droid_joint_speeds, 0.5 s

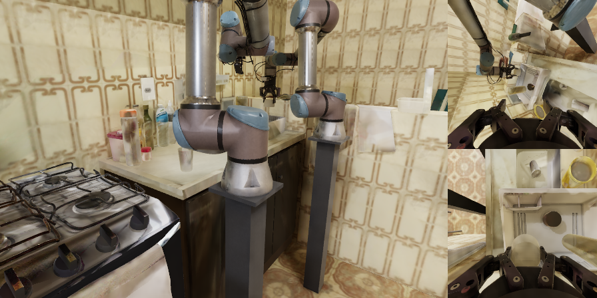R joints 50 -82 111 -119 -90 51, 472 -606 343, -1 0 -100, 100 -1 -1, 68. L joints 26 -84 108 -169 -94 -87, 401 -175 566, 30 -76 -58, -22 53 -82, 87. Camera -404 1016 546, 59 -76 -28, -79 -61 0

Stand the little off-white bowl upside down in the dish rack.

[0.12, 0.49, -0.12, -0.37, 0.00, 0.12, 0.68, 0.00, 0.00, 0.00, 0.00, 0.00, 0.00, 0.00]
